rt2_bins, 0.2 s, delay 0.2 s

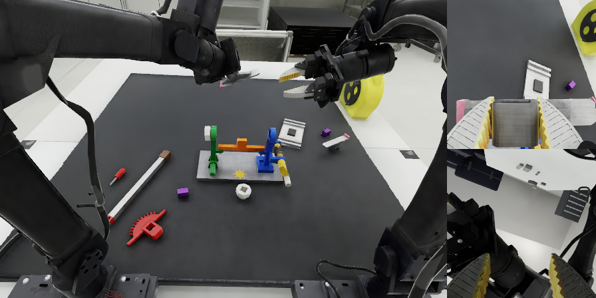R 308 -93 304, -7 95 -29, -92 -18 -36, 35. L 401 26 295, 77 -41 -49, -18 -87 46, 26. Camera -155 38 522, 76 -1 -65, 2 -100 4

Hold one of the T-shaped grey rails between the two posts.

0 128 128 128 128 128 129 151 112 126 128 110 127 126 255
